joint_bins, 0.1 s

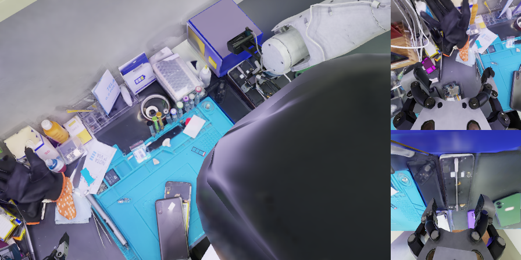R joints -130 48 97 -111 54 22 17, 377 -341 60, 20 -1 -98, -5 -100 0, 96. L joints 110 -79 -123 -133 52 -30 -60, 353 356 157, 78 -19 -59, -26 -97 -3, 120. Camera 159 64 906, 24 -19 -95, -63 -78 0

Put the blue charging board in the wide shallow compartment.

128 128 128 128 128 128 128 203 128 128 128 128 128 128 128 248
